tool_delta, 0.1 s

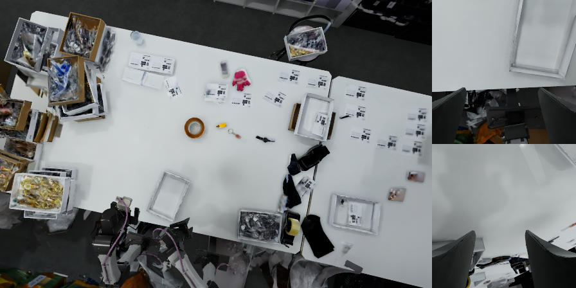R -164 1347 -399, 7 95 30, -27 -27 92, 61. L -453 1196 -281, 13 88 46, 97 -1 -25, 87. Camera 1503, 0 100 5, 100 0 0

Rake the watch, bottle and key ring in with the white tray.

R524501513500496472499
